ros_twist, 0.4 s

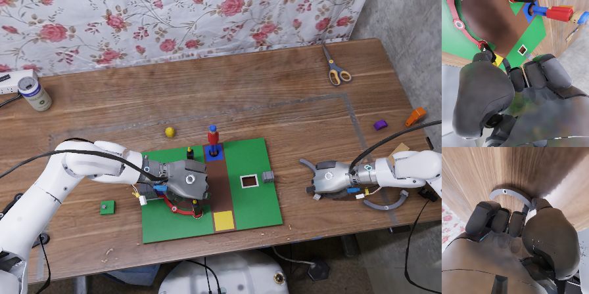R 417 -325 9, 21 -12 -97, -53 -85 -1, 10, tips -63 -155 222, -60 -173 224, -24 -140 128, -9 -151 127, 10 -155 115. L 433 58 134, 27 -2 -96, 5 -100 4, 30, tips -68 153 208, -66 192 208, -31 151 116, -11 156 108, 6 158 101. Camera 112 38 1037, 45 -8 -89, -17 -98 0

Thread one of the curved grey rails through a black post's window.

right_twist: {linear: {x: 0.003, y: 0.001, z: 0.017}, angular: {x: 0.00, y: 0.00, z: 0.00}}
right_gripper: {position: 0.000}
right_thumb: {thumb_x: 0.000, thumb_y: 0.000, thumb_z: 0.000}
right_index: {index_x: 0.000, index_y: 0.000, index_z: 0.000}
right_middle: {middle_x: 0.000, middle_y: 0.000, middle_z: 0.000}
right_ring: {ring_x: 0.000, ring_y: 0.000, ring_z: 0.000}
right_little: {little_x: 0.000, little_y: 0.000, little_z: 0.000}
left_twist: {linear: {x: 0.000, y: -0.001, z: 0.015}, angular: {x: -0.02, y: 0.00, z: 0.02}}
left_gripper: {position: 0.032}
left_thumb: {thumb_x: 0.000, thumb_y: 0.000, thumb_z: 0.000}
left_index: {index_x: 0.000, index_y: 0.000, index_z: 0.000}
left_middle: {middle_x: 0.000, middle_y: 0.000, middle_z: 0.000}
left_ring: {ring_x: 0.000, ring_y: 0.000, ring_z: 0.000}
left_little: {little_x: 0.000, little_y: 0.000, little_z: 0.000}
